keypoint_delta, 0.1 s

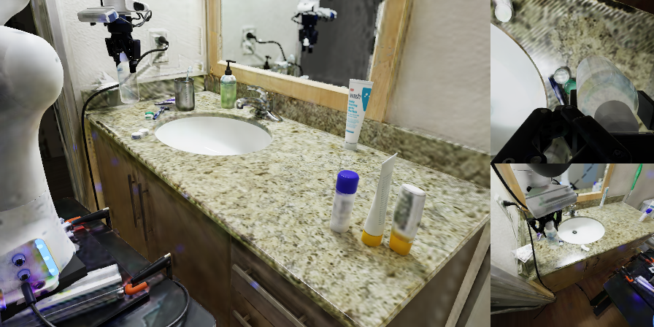R -389 211 1142, 2 100 -1, -85 2 53, 60. Camera 377, 1 43 90, 100 -2 0

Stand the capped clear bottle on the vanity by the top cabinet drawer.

R539489453461501522528498480
